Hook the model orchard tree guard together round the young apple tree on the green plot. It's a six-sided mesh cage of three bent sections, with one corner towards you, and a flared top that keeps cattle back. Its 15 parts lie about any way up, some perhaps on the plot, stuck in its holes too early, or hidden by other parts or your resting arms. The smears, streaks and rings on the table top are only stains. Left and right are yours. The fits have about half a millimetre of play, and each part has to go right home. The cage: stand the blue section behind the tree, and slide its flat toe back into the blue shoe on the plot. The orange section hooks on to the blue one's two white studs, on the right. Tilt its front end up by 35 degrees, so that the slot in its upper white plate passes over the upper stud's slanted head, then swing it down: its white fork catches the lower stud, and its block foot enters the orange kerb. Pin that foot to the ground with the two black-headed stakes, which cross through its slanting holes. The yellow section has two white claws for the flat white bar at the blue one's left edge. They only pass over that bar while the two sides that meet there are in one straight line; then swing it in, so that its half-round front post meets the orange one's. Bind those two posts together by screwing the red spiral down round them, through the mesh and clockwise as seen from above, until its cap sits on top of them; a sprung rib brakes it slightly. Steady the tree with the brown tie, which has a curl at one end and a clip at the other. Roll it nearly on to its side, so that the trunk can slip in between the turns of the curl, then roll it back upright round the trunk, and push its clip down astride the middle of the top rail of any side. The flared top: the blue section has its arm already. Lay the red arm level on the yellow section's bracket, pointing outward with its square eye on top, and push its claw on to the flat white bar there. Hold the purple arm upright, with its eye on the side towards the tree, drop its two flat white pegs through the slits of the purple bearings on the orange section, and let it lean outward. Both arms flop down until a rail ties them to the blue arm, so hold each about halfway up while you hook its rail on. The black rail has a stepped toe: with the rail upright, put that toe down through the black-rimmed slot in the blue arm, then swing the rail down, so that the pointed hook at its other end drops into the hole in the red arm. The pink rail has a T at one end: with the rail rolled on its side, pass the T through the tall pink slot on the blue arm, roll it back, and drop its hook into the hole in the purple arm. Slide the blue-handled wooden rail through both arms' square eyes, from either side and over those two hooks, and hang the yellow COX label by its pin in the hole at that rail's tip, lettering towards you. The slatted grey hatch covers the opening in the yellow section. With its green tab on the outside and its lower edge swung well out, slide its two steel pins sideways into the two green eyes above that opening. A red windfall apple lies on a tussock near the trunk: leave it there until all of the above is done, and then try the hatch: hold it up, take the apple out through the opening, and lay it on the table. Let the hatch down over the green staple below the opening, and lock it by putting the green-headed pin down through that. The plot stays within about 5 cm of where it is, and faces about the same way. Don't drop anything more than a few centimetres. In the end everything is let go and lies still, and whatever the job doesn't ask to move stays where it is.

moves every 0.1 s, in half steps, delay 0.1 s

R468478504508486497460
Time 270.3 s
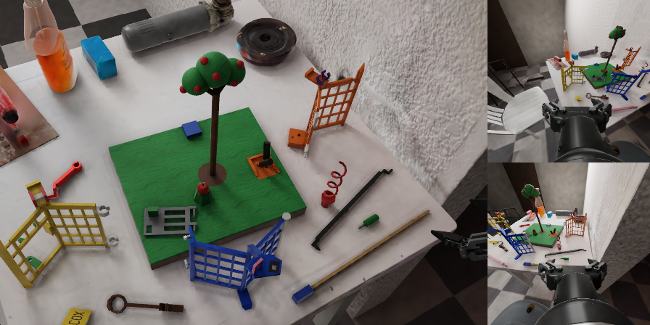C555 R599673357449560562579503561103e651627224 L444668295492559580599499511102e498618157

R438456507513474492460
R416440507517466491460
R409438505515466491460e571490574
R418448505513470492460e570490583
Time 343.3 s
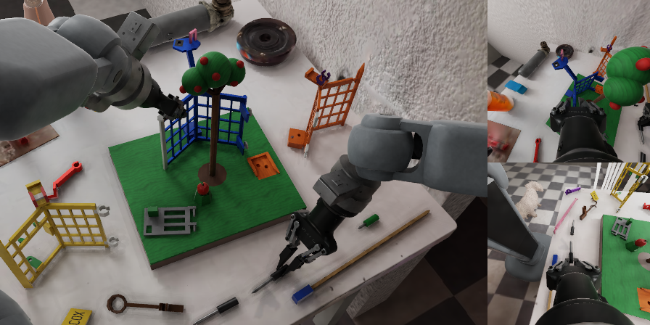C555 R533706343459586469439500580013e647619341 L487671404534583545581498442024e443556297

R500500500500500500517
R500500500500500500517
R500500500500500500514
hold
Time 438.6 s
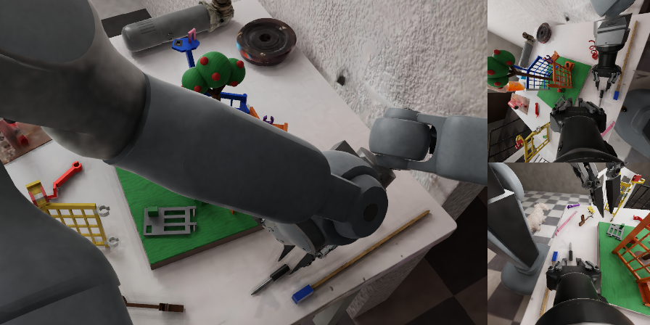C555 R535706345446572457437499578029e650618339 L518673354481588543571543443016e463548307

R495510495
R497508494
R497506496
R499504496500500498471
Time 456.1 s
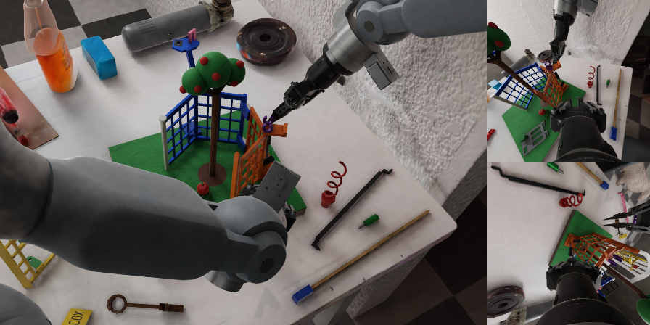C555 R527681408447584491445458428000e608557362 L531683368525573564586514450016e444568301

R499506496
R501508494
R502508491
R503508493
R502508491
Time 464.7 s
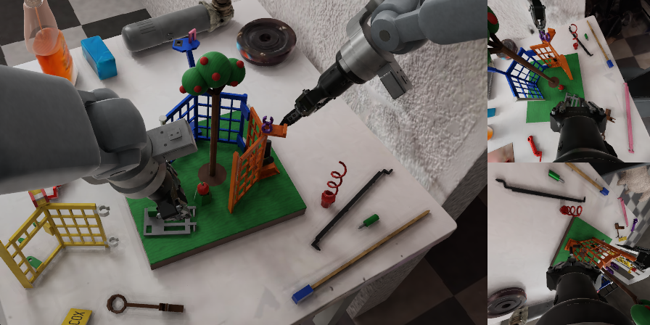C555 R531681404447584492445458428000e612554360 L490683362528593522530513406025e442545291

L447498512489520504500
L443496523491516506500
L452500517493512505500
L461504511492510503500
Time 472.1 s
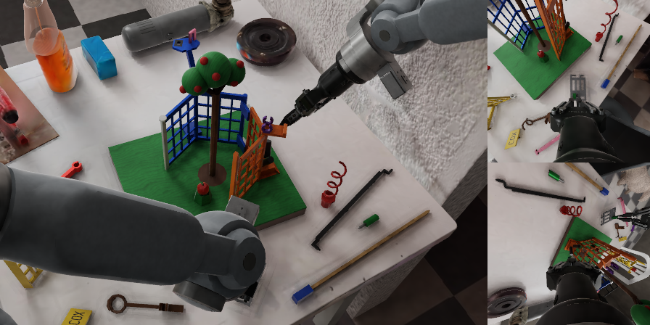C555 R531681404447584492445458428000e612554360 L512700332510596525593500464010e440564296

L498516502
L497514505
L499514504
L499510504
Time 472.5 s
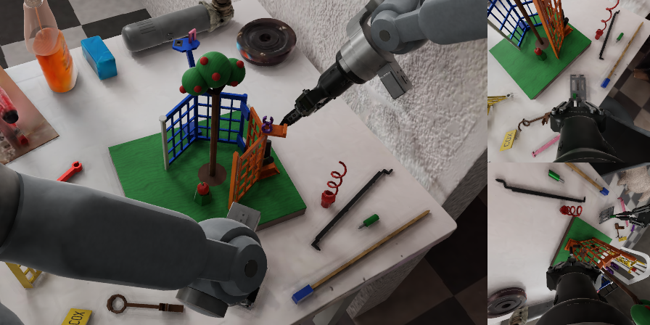C555 R531681404447584492445458428000e612554360 L513703332510596525593500464010e440566297

L496510503
L496510503
L498510502
L499506504
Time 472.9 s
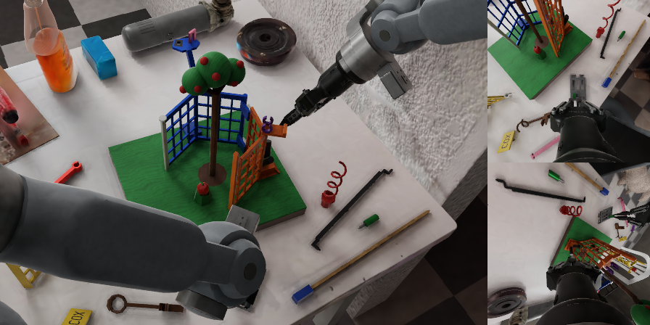C555 R531681404447584492445458428000e612554360 L512704332510596525593500464010e440567298

L499502504
L498502502
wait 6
L498500500
L498500500500500500516
L498502502500500500516
L498500502500500500514
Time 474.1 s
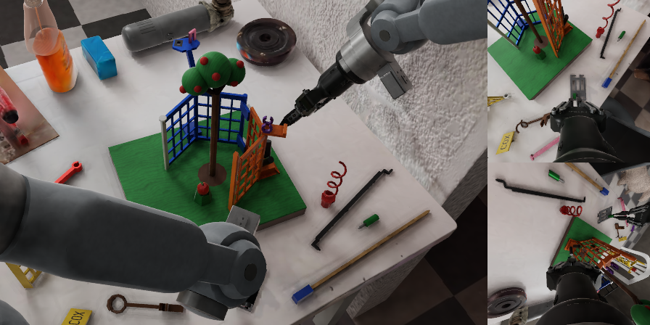C555 R531681404447584492445458428000e612554360 L512704332510596525593500464021e441567298

L500500502500500500505
hold
hold
hold
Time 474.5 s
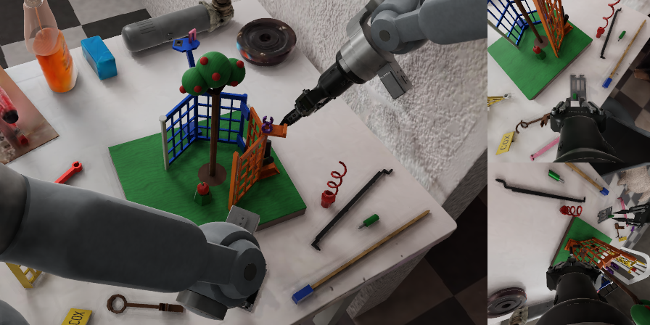C555 R531681404447584492445458428000e612554360 L512704332510596525593500464025e440565296

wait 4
L497476492
L494452487
L480434493502506498496
L469432500504514497500
L442428515507524495500
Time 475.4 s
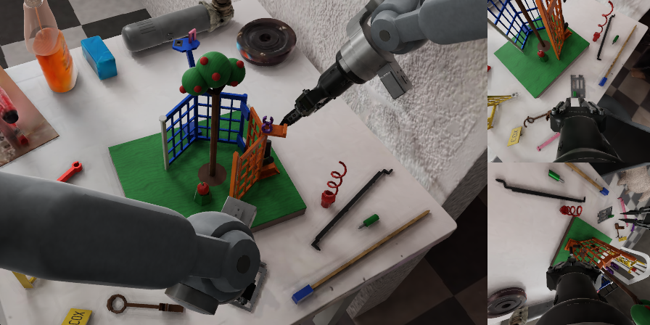C555 R531681404447584492445458428000e612554360 L508691332514596525590498457022e434557286

L427428524507532493500
L416438530507532493500
L420446531509534492500
L422454527509532492500e488456435
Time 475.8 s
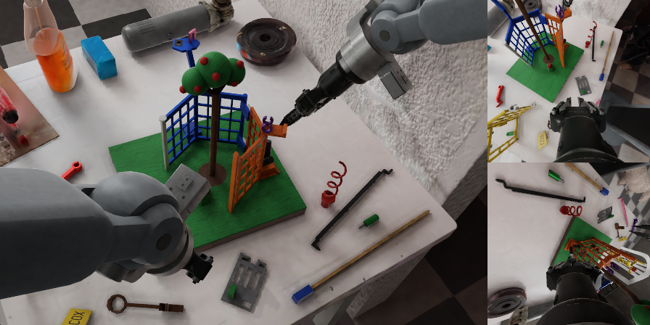C555 R531681404447584492445458428000e612554360 L494679336528593524575495434022e427547270

L422454529509532492500e499456451
L422460531507530495500
L424466530507526495500
L444476525505520495500
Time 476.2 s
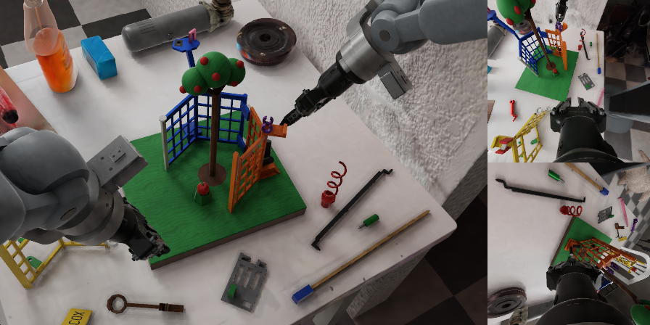C555 R531681404447584492445458428000e612554360 L482672340538590521558495418022e426542263

L440480525505518495500
L435478524507524495500
L434482527508520497500
L436484526505520495500
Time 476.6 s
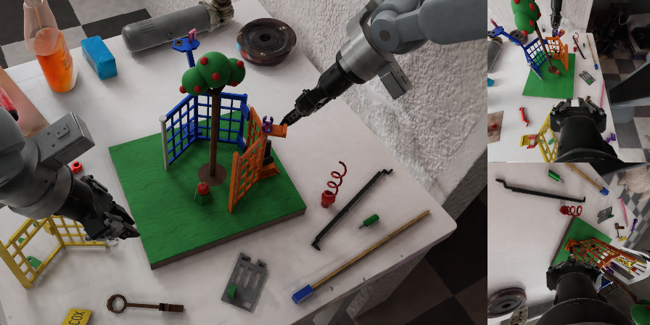C555 R531681404447584492445458428000e612554360 L472668344544588518545496411022e425543262

L433484525505526493500
L434484527506520497500
L436492528506520497500e495530519
L443496523505524495500e495538527
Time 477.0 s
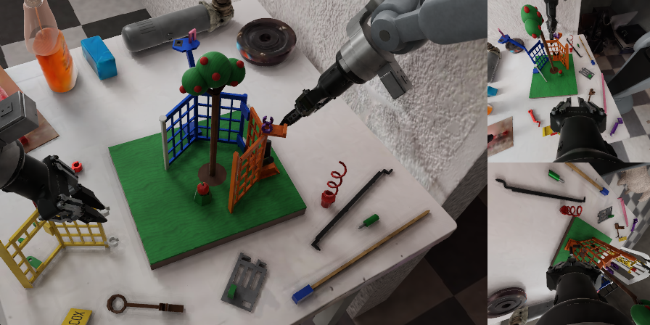C555 R531681404447584492445458428000e612554360 L460665347552585510525496403022e425547266

L444502525506520497500
L463498519504510499500
L472500513502508500500
L475502509502512498500
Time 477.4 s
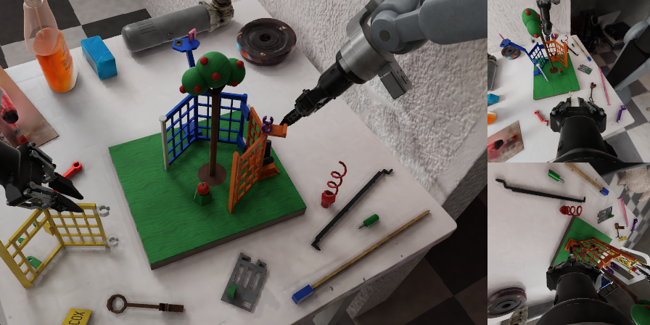C555 R531681404447584492445458428000e612554360 L453665349554584507517498401022e425552270

L474504511502512498500
L476502511502508498500
L482500512504506499500
L485500509502504500500
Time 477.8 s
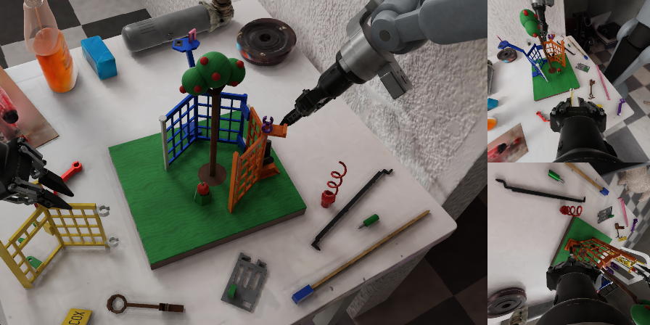C555 R531681404447584492445458428000e612554360 L449665351556583504509499400022e425556274

L487500505502506498500
L487502505502506498500
L485502505502504500500
L491500506
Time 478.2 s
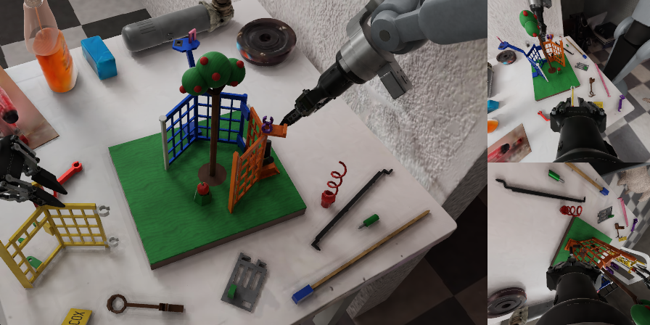C555 R531681404447584492445458428000e612554360 L447665352556583503506500400022e426557275

L496500503
L500500502
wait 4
L510518500
L520534500
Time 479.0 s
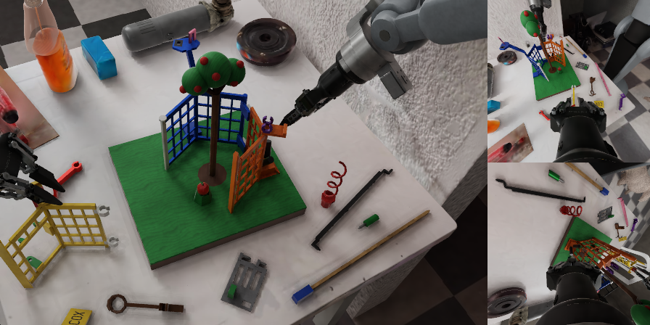C555 R531681404447584492445458428000e612554360 L447667353556582504506500400022e426558276

L518530497
L514522497
L513520502
L516522499
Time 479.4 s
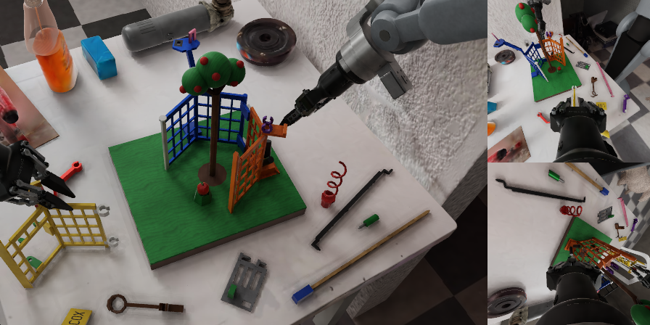C555 R531681404447584492445458428000e612554360 L450672353557582504506500400022e426560278

L514520497
L509516496
L508514497
L508514499
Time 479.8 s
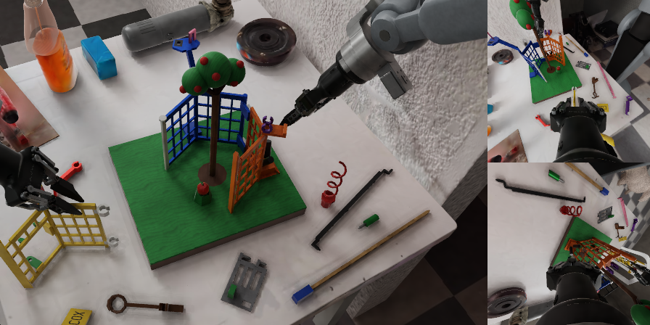C555 R531681404447584492445458428000e612554360 L452674353557582503506500400022e427561278

L508514499
L508512497e496514499
L506510497e495512497
L506506499
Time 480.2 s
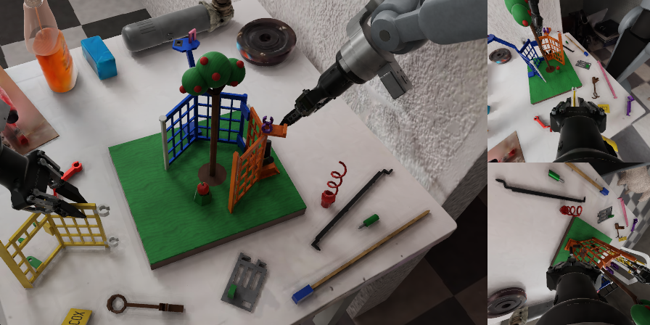C555 R531681404447584492445458428000e612554360 L454676353557582503505500400022e426562279

L502504500
L500504500500500500478
L500502500500500500478
L500502500500500500487
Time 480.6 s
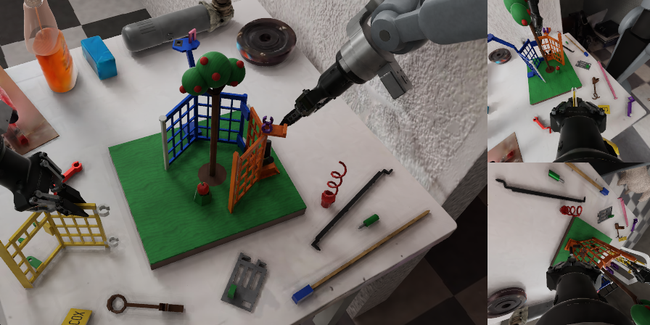C555 R531681404447584492445458428000e613553360 L454677353557582503505500400005e426562279

hold
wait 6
R488458490505506503500 L500474500
R476418478511510502500 L500446500
R468404471511508504500 L504444511500492500496
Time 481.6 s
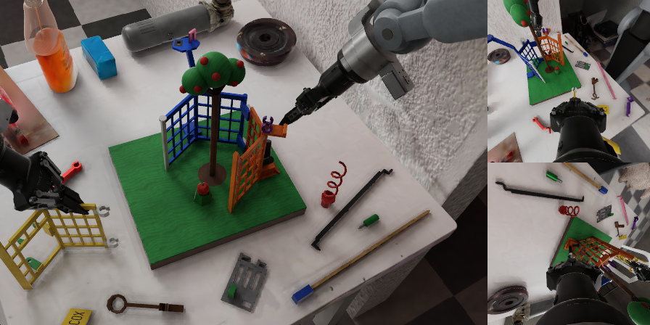C555 R530674403446584498442461429000e616549358 L454672353557582502505499400005e426561278

R470416469509504504500e537452471 L510464519500484500496
R479430475507506503500e538464473 L515476517500482498496
R483456483 L508484511500490498496
R478458478507504503500 L509492515500488500496
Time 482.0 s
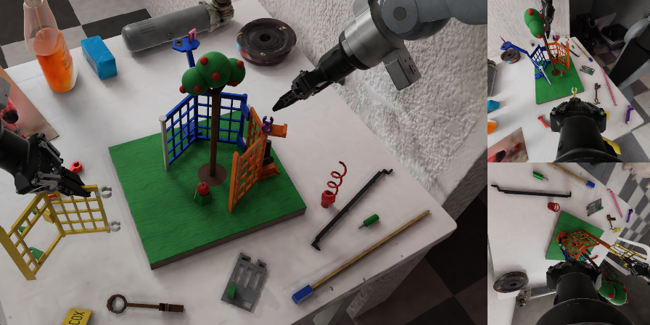C555 R525660398445583505439464429000e622539352 L456667357556582509516499401005e426557275

R475452472509508502500 L515496524500480500496
R465438464509506504500 L521494527500476500496
R459450457511508506500 L519496525500476500496
R454464450514508508500 L519494525500476498496
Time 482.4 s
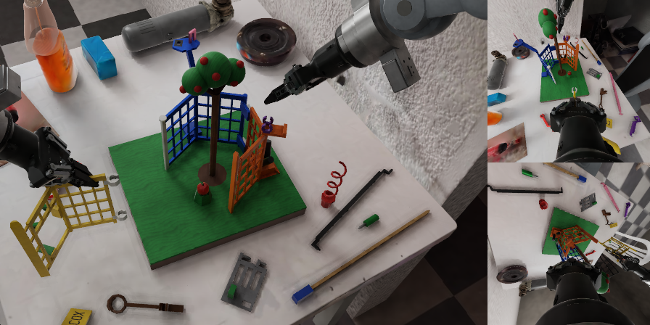C555 R520651394443581515435467431000e624534349 L459667362554583517531499405005e426555274

R451472436511506506500e507494493 L519494525498476498496
R452472438512506508500e504498497 L519494525500476500496
R448470438510504512500 L521494527500478500496
R452474438510504510500 L523494524500478498496
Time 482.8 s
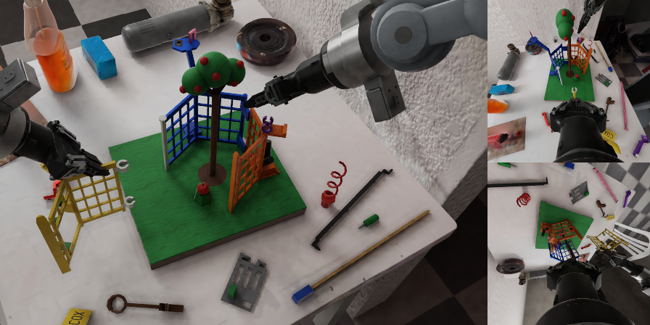C555 R510645383439575525433469432000e624532348 L462667367550583525547498412005e426554273

R470484461507502505500 L513494516500486500496
R470484459508500509500 L515494516500486500496
R462476458513502514500 L515494526500480500496
R453478435513500514500 L521494527500478500496
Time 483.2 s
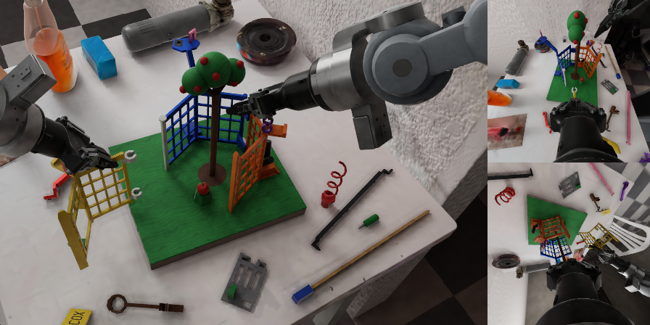C555 R502640375434567534434469431000e620532349 L465667373546583532560498420005e426554273

R455480433513498516500e475516517 L523492526500478500496e497504496
R455480433513496516500e473522521 L523492526500478500496e495506497
R457484435511496516500 L523496524500476498496
R458506437513494516500 L520498523498476498496
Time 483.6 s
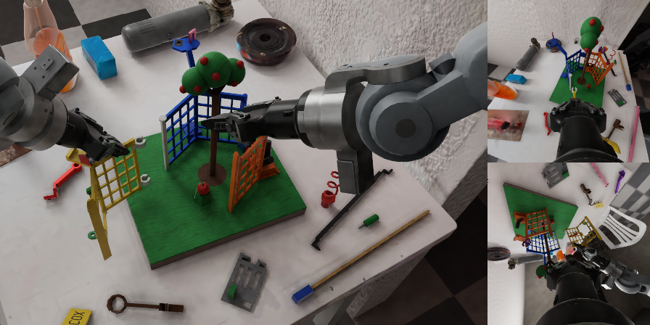C555 R493635364425553540439469427000e612537353 L469666379539583540573498432005e426554273

R464534438513494516500 L523498524498476498496
R473550442510494512500e439578544 L523496524500480500496
R487538462505496505500e482574536 L516498511500490500496
R489530472501498506500 L509498502
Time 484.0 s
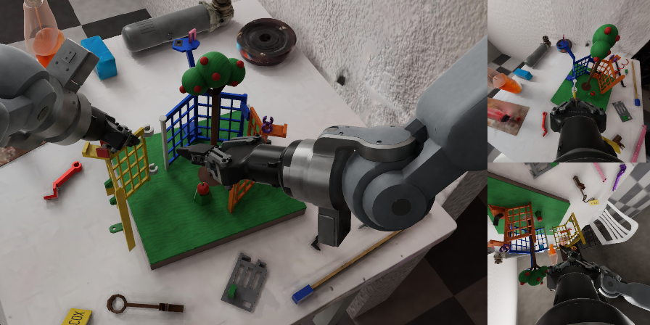C555 R488641355421545541444470423000e603545358 L472666383534583543581498441005e426554274

R485524476505498507500
R489532476505498505500e499582527
R490524481503498506500e508574521
R494520487 Le507486505
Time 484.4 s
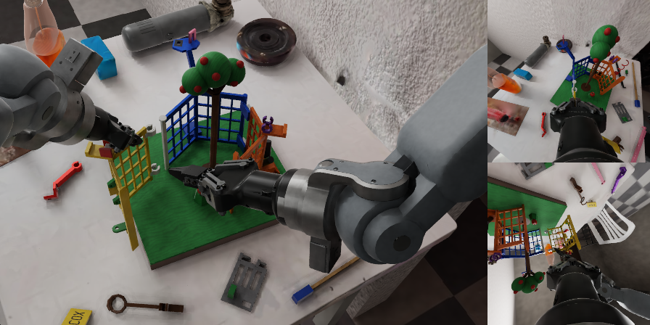C555 R486645350418539541447471421000e602559362 L472666383535583543581497441005e427554275

R494514491500500502500 Le509486506
R492510491503500504500e510550508
R495510493e520560510
R497514494500500502500
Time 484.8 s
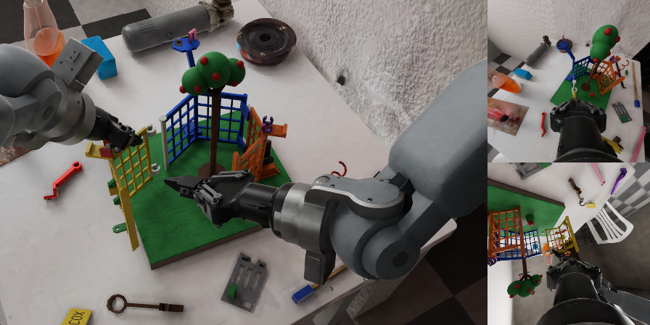C555 R485647349417537541447471420000e603566364 L472666383534583543581497441005e427553275

R493508495
R495510497502500502500e515550503
R497506496e519546503
R502508502
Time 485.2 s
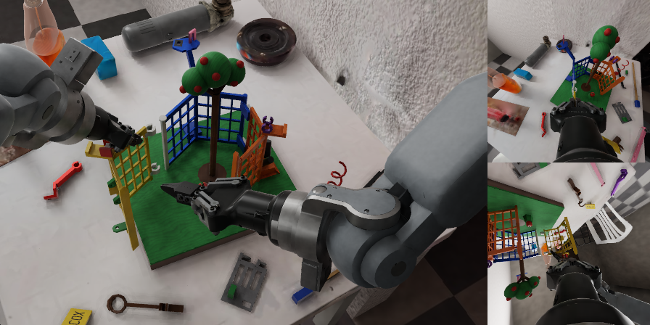C555 R484649348416536541448472419000e605573365 L472666383534583543581497441005e427553275

hold
hold
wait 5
L503506504
L505512507502502500496
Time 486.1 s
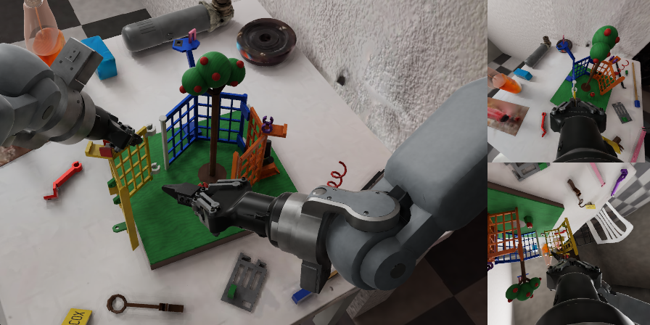C555 R484649348416535541448471419000e606575365 L472666383535583544581497441005e427553276

L503514508
L499510504
L499506508
L501508508502502500496
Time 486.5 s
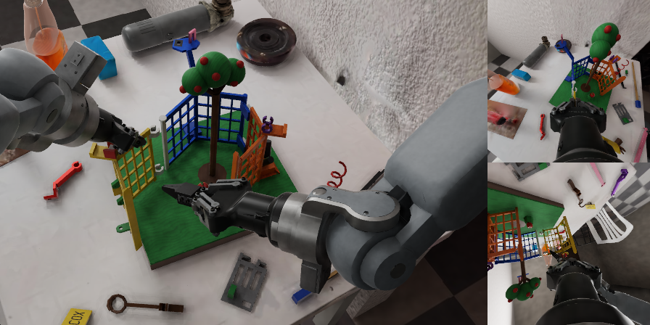C555 R484649348416535541448471419000e606575365 L474668384535583544580498440005e428554277

L502510510
L501512508
L501508506
L498502502
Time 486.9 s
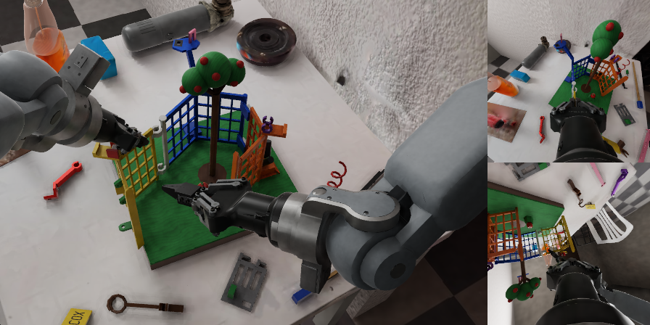C555 R484649348416535541448471419000e606575365 L474669385536582544579498439005e428555278

L496500503
L496500503
L496500503
hold
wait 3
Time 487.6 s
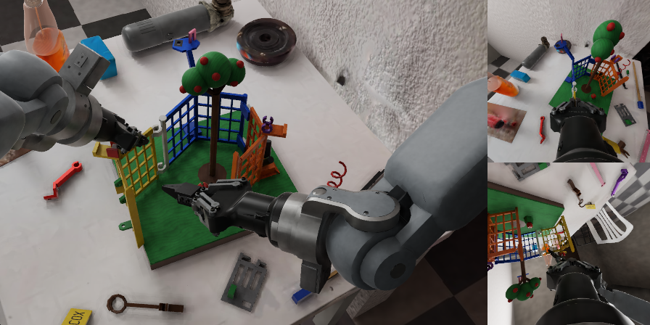C555 R484649348416535541448471419000e606575365 L474669385536582544579498439005e428555279

hold
L500502502502500500496
L503502506
L505502507
L506500509
L506500509
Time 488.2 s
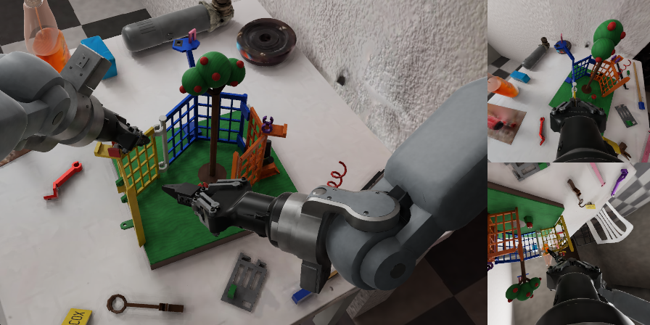C555 R484649348416535541448471419000e606575365 L475670387536582545579498439005e429556279

L508500509
L507500507
L504500501
hold
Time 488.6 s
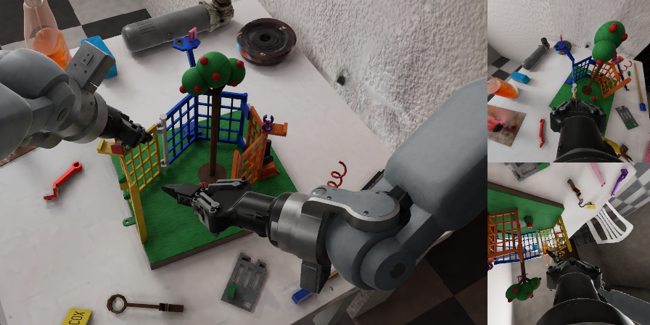C555 R484649348416535541448471419000e606575365 L475670388536582545579498439005e429556281

hold
L502500502
L505498505
L507498507
L507498507
L507498505
L507498507
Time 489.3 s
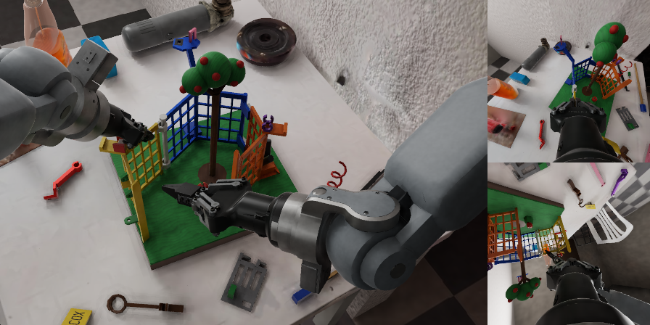C555 R484649348416535541448471419000e606575365 L476670389536582545580498439005e430556281

L505498505
hold
hold
hold
L504498499500488502496
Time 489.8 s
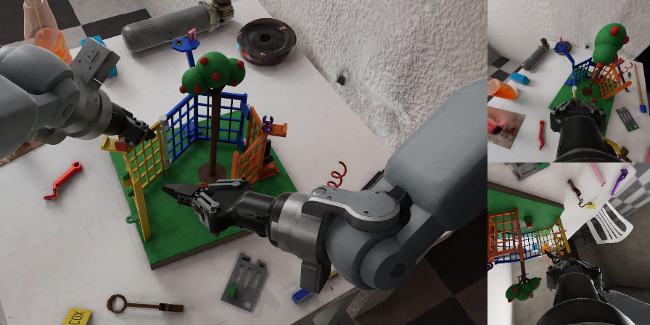C555 R484649348416535541448471419000e606575365 L476670389535582545581498441005e430556281

L508498497502474502496
L513496494502470502496
L513496494502468500496
L513496494500468500496
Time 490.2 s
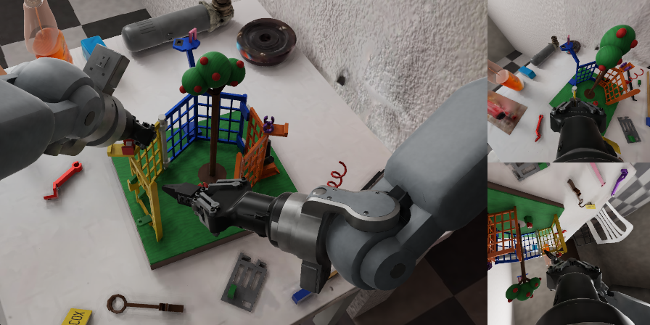C555 R484649348416535541448471419000e606575365 L477670389524582552591500459005e429556280

L513498494500470500496
L511498496500470500496
L511500496502470500496
L512498498502470500496
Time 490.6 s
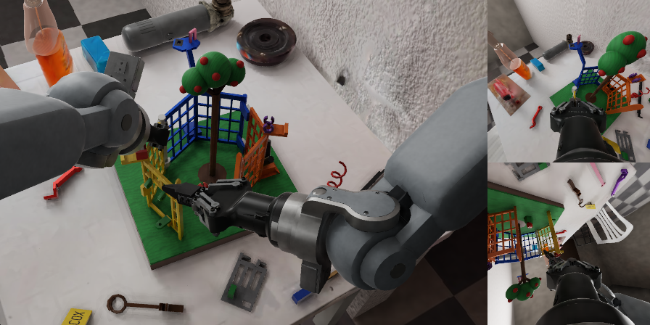C555 R484649348416535541448471419000e606575365 L478670388511582556598499481005e429558281

L512498498500468500496
L512498498500468500496
L510498498500468502496
L510498500500470502496
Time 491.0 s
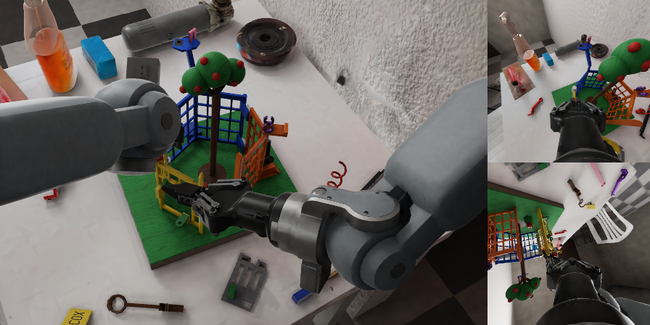C555 R484649348416535541448471419000e606575365 L480670388495582557600499509005e432559286

L510498500500470500496
L508500501500468500496
L509498502502468500496
L507500503502472500496
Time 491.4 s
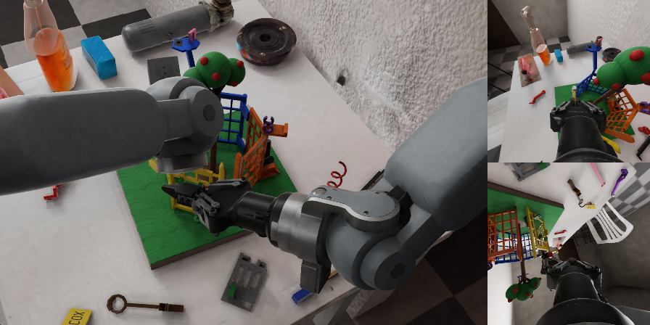C555 R484649348416535541448471419000e606575365 L481670388484582555596499529005e436561291

L505500505500472500496
L503498504500484502496
Le498514502
Le493512495
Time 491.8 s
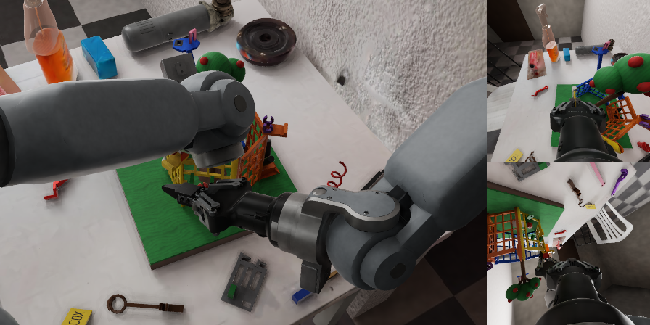C555 R484649348416535541448471419000e606575365 L482670389477582553591500541005e439563295

hold
hold
L498500500500500500514
L498500500500500500513
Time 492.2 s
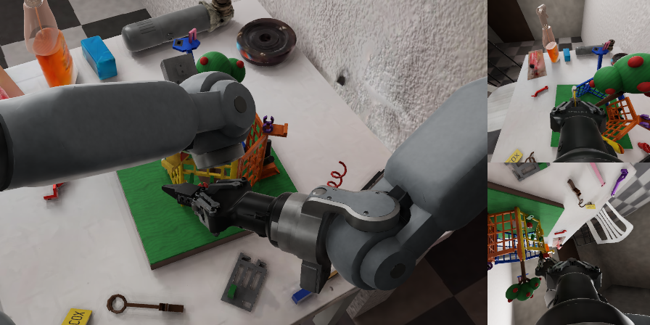C555 R484649348416535541448471419000e606575365 L482670389477582553591499541006e439564295

L498500500500500500511
hold
hold
hold
